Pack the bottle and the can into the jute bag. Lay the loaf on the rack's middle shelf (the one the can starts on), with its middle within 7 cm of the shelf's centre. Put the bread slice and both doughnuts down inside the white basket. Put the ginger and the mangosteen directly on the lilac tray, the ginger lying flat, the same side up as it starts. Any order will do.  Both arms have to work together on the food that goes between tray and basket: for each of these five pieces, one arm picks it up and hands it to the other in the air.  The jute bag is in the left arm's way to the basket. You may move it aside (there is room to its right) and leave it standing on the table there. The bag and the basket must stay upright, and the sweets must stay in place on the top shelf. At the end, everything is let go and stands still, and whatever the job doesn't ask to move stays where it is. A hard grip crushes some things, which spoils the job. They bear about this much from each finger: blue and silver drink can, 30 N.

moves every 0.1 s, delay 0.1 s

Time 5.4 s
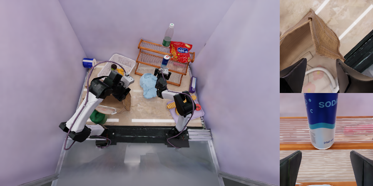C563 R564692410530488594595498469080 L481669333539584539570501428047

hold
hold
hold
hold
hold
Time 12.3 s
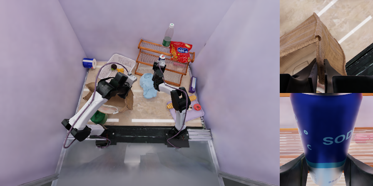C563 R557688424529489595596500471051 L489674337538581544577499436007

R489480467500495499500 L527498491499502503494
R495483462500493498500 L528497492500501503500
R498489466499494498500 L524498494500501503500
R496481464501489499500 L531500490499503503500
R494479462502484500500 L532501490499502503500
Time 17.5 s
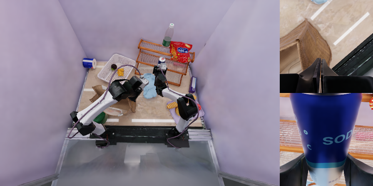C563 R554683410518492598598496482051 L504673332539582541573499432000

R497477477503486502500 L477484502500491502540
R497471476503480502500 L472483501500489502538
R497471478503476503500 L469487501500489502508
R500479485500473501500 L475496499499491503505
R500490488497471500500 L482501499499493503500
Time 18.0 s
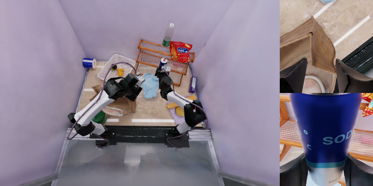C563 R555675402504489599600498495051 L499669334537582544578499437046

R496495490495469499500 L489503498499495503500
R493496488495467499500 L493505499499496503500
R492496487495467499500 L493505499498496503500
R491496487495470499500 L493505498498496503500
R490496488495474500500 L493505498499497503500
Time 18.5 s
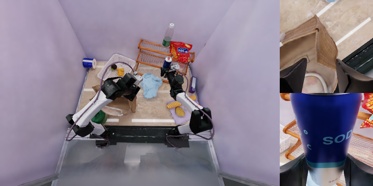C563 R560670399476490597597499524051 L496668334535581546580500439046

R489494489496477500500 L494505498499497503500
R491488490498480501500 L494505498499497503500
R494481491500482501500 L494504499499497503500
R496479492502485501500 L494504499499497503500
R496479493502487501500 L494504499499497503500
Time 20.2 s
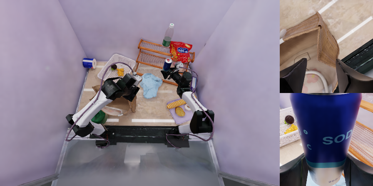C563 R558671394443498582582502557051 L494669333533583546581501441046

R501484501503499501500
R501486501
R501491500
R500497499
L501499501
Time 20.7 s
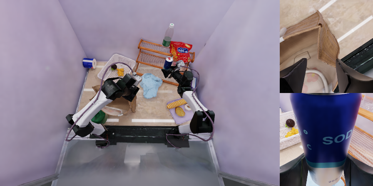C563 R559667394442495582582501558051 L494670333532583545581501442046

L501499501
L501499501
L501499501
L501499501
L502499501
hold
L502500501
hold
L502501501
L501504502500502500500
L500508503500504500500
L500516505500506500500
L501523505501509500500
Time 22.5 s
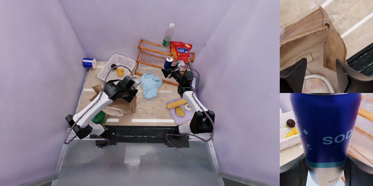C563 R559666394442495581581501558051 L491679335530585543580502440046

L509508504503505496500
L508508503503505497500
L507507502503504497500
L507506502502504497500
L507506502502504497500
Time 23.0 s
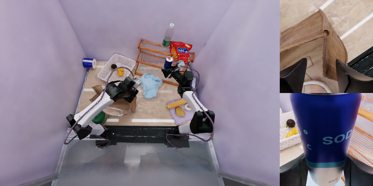C563 R559666394442495581581501558051 L493684336531585543579502439046

L506504502502504497500
L506503501502504497500
L505500501502504497500
L505500500502504497500
L504499499502504497500
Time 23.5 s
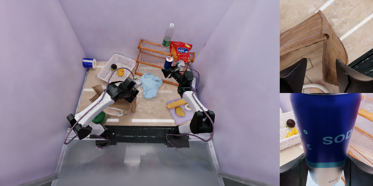C563 R559666394442495581581501558051 L493685337531584544579502439046

L504500499502504497500
L504500499501504497500
L504500499501504498500
L505500499501504498500
L505500499501504498500
L505500499501504498500
L505500499501504498500
L505500499501504498500
L505500499501504498500
L504500499501504498500
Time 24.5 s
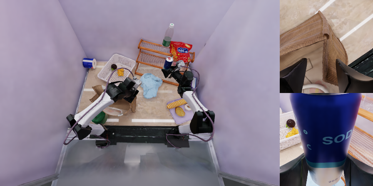C563 R559666394442495581581501558051 L493685337532584544579502439046

L503500499501503498500
hold
hold
hold
hold
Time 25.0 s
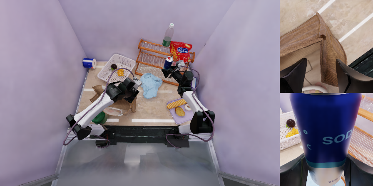C563 R559666394442495581581501558051 L494685337535583544577501437046

hold
hold
hold
L500500500500500500460
L500500500500500501460
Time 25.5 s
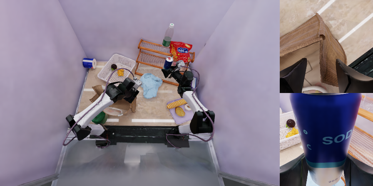C563 R559666394442495581581501558051 L494685337535583544577501436040

L500500500500500501467
L499501500500500501494
L499501500500500501495
L499501500500500501495
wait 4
L500501501499500502495
L500502501498500503495
L502499499497499504495
L504496498497499505495
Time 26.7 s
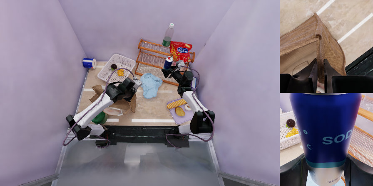C563 R559666394442495581581502558051 L495685337536583543577500436006

L506488496498498504495
L506481494499498504495
L514478490
L520480489500499502495
L529489486499500503495
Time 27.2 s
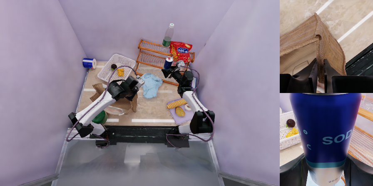C563 R559666394442495581581502558051 L499679336535583542576502435006

L535496484499501503495
L527498488499500503495
L529498488500499502495
L530496488500499502495
L525495491
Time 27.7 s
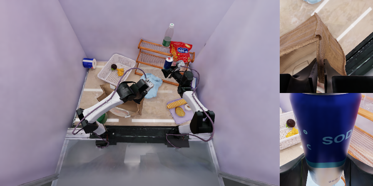C563 R559666394442495581581502558051 L510678330537584539571502430006

L531496488501500502495
L531498487501500502495
L526497490
L530499487501500502495
L531500487500500502495
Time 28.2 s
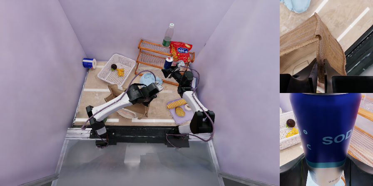C563 R559666394442495581581502558051 L524677326539584539568502427006

L524498491
L526501490501500501495
L523502490501500501495
L519500493
L521502493501501501495
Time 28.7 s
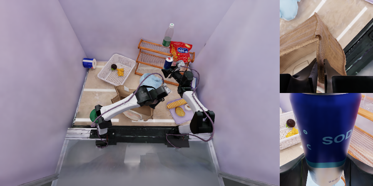C563 R559666394442495581581502558051 L535677322540584537565502424006

L518503494500500501495
L516503495
L511507496500500500495
L507510497
L504509498
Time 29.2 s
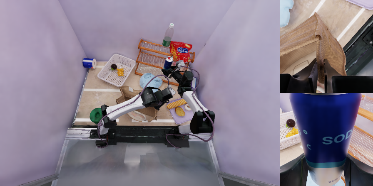C563 R559666394442495581581502558051 L542679321542584536563502423006

L503506499
L504503500501500497495
L502503500501500497495
L501499499501500496495
L501495498502500495495
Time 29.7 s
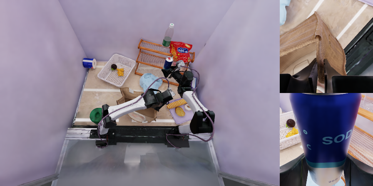C563 R559666394442495581581502558051 L543685321539585535563503422006

L502497499502500496495
L503497499501500497495
L504497499501500497495
L504497499
L503497499
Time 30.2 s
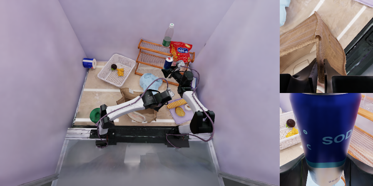C563 R559666394442495581581502558051 L542685320541584536563502422006

L502497499
L502497499
L502497499
L502497499
L502497499
L502496499
L502497499
L502497499
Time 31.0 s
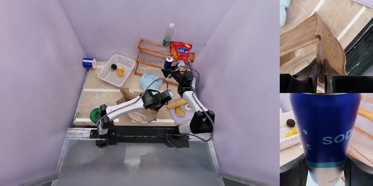C563 R559666394442495581581502558051 L543685321542583536563502422006

L502497499
L502497499
L502497499
L501497500
L501497501
L501497500
L501497500
L501497500
L501497500
L501497500
L501497500
L501497500
L501497500
L500498500
L500498500
L500498500500500500540
L500498500500500500540
L499498500500500500534
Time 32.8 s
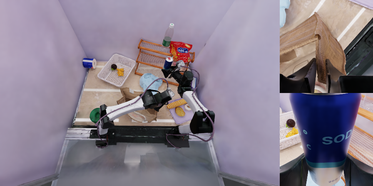C563 R559666394442495581581502558051 L543685321543583536563501422012

L499498500
L499498500
L499498500
L499498500
L497495499
L496492499
L494486498
L492481497
R494506498499499500500 L489476495
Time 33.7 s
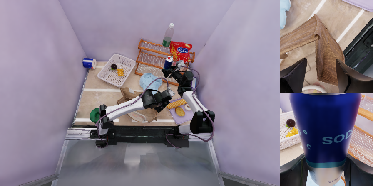C563 R559666394442495581581502558051 L543683321544582536563501422046

R489512495497498500500 L486475493499500503500
R481515487496495500500 L479479496499499506500
R474514480496492500500 L473487499498499510500
R469505470498490500500 L466495501498499511534
R469496463500489500500 L462499502498500509534
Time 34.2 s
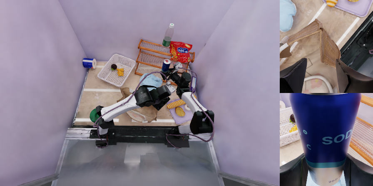C563 R555672391439499579579504561051 L540667320550577539563498422052

R474491465501490500500 L463504503499500508523
R473491463501489500500 L458493502500500503500
R472495463499488500500 L458482498501501498500
R470500460498487500500 L459479496502502495500
R470500460498487500500 L460479496503501494500
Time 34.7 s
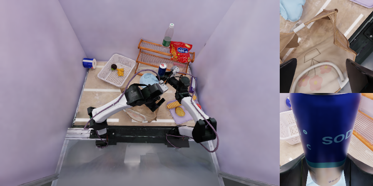C563 R545668378430497572572503570051 L527663320548578540564500423080

R471499460498488500500 L462481497503500494500
R472499462498489500500 L464483498503500495500
R472499462497490499500 L464485499503500496500
R473500463497490499500 L464486499502500496500
R474501464497491499500 L464487498502500497500
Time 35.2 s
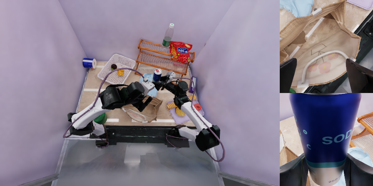C563 R534665363421496561561502580051 L511652318556569545565497424080

R474501464497491499500 L469488500502500497500
R474499464497491499500 L473491500501501499500
R475498466498491499500 L477496502500501500500
R476496466499491499500 L490502506499501503500
R476495466499490499500 L500505508498502504500
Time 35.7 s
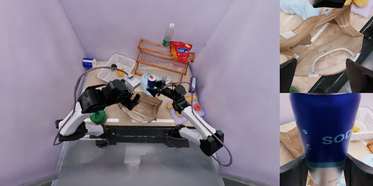C563 R524662348412496548548502588051 L499643318562560551567494426080

R476494466499491499500 L508506509498502504500
R477494469500491500500 L511507511497502504500
R479493474501493500500 L511508510497502504500
R482492479502494500500 L511507509497502504500
R485493484502496500500 L510507508498502503500
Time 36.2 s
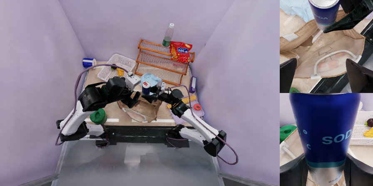C563 R515661335407496536535503593051 L500643321561560551567495426080

R487495490502497501500 L508506506498502503500
R489497494 L506507505498501503500
R490499497 L506506505498501503500
R490501498503499501500 L506506505498501503500
R491502500 L506506505498501503500
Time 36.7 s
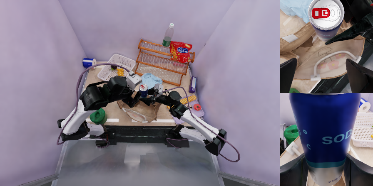C563 R511661330405496531531503595051 L501643321561560551567495426080

R492506502 L505507504498501503500
R492509502 L505506504498501503500
R492510502 L504506503498501503500
R493507502 L502505503
R494504502 L501505502
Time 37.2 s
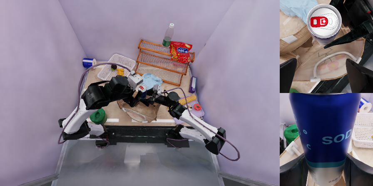C563 R510664330405496531531502595051 L502643322561561551567495426080

R495501502 L501505502
R495501502 L501505501
R495502501 L501505501
R495502501 L501505501
R495502501 L501505501
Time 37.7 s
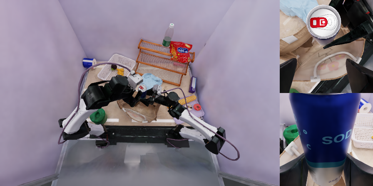C563 R509663330405495531531502595051 L502643322561561550567495426080

R495503501 L502505501
R495502501 L501505501
R495503501 L500505501
R495503501 L499504500
R495503501 L499503500
R495503501 L499503500
R495503501 L499503500
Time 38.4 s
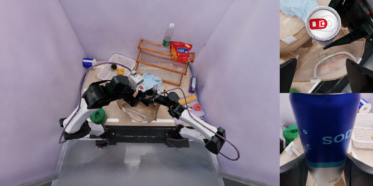C563 R509663330405495531531502595051 L502643322561562550566495425080

R496502501 L499503500
R498501501 L499503500
L499503500
L499503500
L500502500
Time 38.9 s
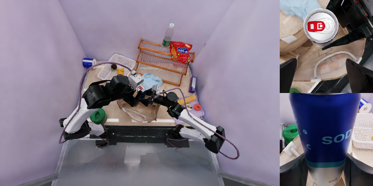C563 R508664331405495531531501595051 L502644322561562550566495425080

hold
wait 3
L502500502
L504500504
L509500508
L513500512
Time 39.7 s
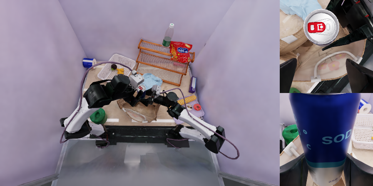C563 R508664331405495531531501595051 L502644323560563549566495425080

L516500514
L517500514
L515499511
L513497509
L511495508502501497500
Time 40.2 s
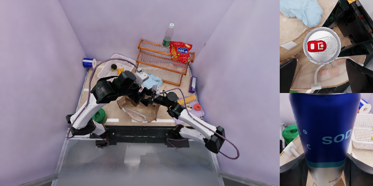C563 R508664331405495531531501595051 L508645327559565548567495425080

L511495508502500497500
L511495509502500497500
L511494508502500497500
L511494508502500497500
L510494507502500497500
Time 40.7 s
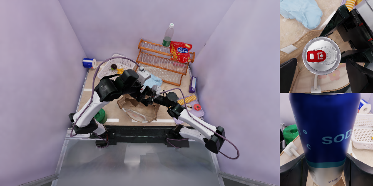C563 R508664331405495531531501595051 L510646329559565548566495425080

L508494506502500497500
L506495504502500497500
L505495503502500497500
L505495503502500497500
L504495503502500497500
L504495503502500497500
L504495503502500497500
L504495503502500497500
L504496503502500497500
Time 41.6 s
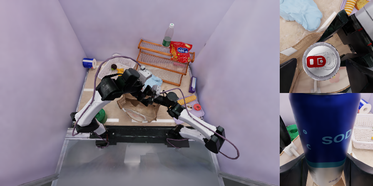C563 R508664331405495531531501595051 L511645330559565548566495425080

L504496502
L502498501
hold
hold
hold
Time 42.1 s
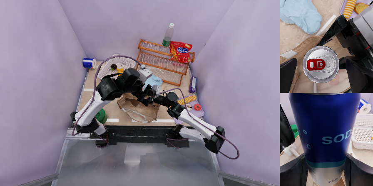C563 R508664331405495531531501595051 L512644331560563549566495425080

L500501499500500500466
L500501499500500500466
L499500499500500500477
L499500499500500500495
L499500499500500500495
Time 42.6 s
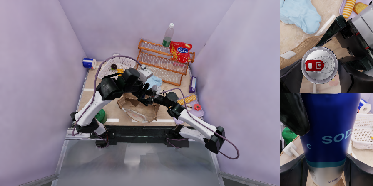C563 R508664331405495531531501595051 L513644331561563549566495425052

L499500500500500500495
L499500500500500500505
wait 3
R500500500500500500535
R500500500500500500535
R500500500500500500527
hold
hold
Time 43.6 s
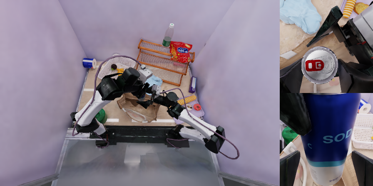C563 R508664331405495531531501595085 L513645331561563549566495425052

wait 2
R502503502499500499500
R504506504498500498500
R510506503497500498500
R515507502496500497500
R525497498497500498500
R532486492499500499500
R537476488500500501500
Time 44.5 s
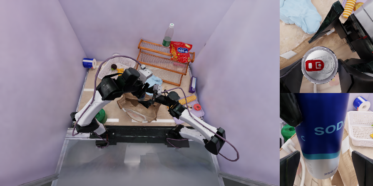C563 R511665332405497531531501595085 L513645331560563549566495425052

R538473486500500501500
R527482490
R525485503497503499500
R525486516496508499500
R524487520496509500500
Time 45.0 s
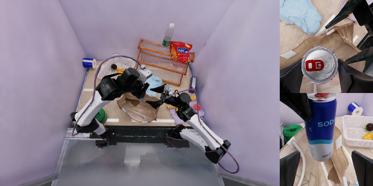C563 R523656329406493533533498594085 L512644331561563549566495425052

R523482525498511501500
R521480528499512502500
R523477535500514502500
R519480530500512502500
R520479532500513502500 L500501500500498501500
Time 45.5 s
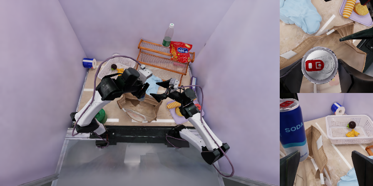C563 R532652340412492548548498588085 L512644331561563549566495425052

R521476534501514503500 L500501500500497501500
R525471540502516503500 L501502500500495501500
R523475534502514503500 L500502501500495501500
R523475534502515503500 L502504501500491501500
R524474535502515503500 L502506502500488502500
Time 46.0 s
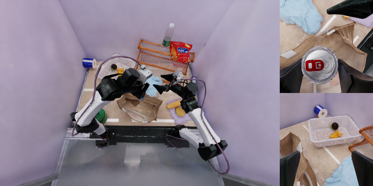C563 R538647352420492559559498581085 L512644331560563550567495426052

R527471540502517503500 L502508503500484503500
R525474534502515503500 L502508504500485502500
R525479535502516503500 L501513507499483504500
R525483538501517503500 L502518508498481506500
R527482545501518503500 L503523508498479508500
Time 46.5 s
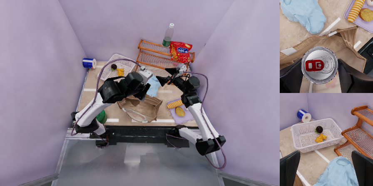C563 R544642365431490571572498570085 L513645331553562558576496435052

R524483536502515502500 L502521506498483507500
R524486535502516502500 L497516505499483506500
R525488536503517502500 L491510504500482504500
R527488543504519502500 L490512502500481504500
R524488535503515502500 L493511502500485505500
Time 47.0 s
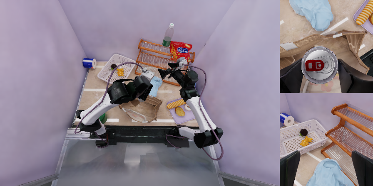C563 R550643379443492582582500557085 L514650332540565565585499448052

R526489535503516501500 L493516502500487504500
R527487536504516501500 L493521502501489504500
R529486542505519501500 L492524501501490503500
R525488534505515501500 L494513501502493500500
R526490535504516501500 L497508503504494497500
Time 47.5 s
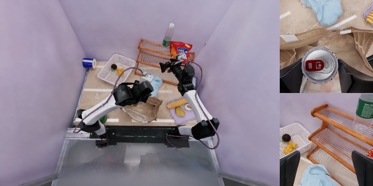C563 R555646394457493590590501543085 L512658331529569566590503457052

R528487536505517501500 L499510504504495496500
R531484543506519501500 L500520505504495498500
R527485534505516501500 L502515505503496498500
R528487534505516501500 L504515506504496498500
R528484536505516501500 L505516506504496497500
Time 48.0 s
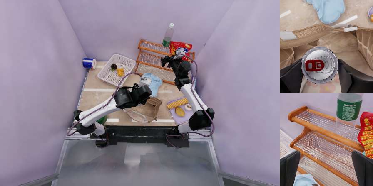C563 R560649407472494596596501529085 L512666331529568567591503458052

R529481541506516501500 L503521505503496498500
R526483544505514501500 L503525505503496498500
R522486541504511501500 L504524506503496497500
R518486535504509500500 L504522506504496497500
R515486524503507500500 L504517506504496497500
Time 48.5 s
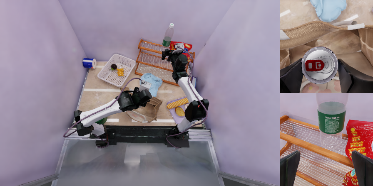C563 R564648423484491598599501516085 L513677331528569567591503458052

R514487515502505500500 L505512505504496496500
R513488510502504500500 L503509505504496497500
R512489508501503500500 L501507505503496497500
R512492508501503500500 L500505505503496498500
R512494508500503500500 L499503504503496498500
